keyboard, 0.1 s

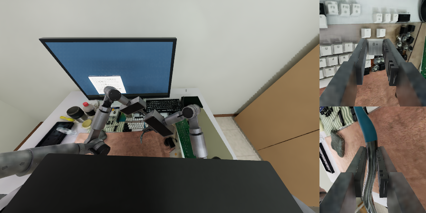R -87 518 253, -68 73 9, 69 67 -27, 10. L -108 564 408, 49 86 14, 87 -50 5, 16. Base. Head 0 50. Camera 666, 1 75 66, 100 -1 0

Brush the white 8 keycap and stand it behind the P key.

R> a3 w10 x10 L> d3 r11 l5 x16
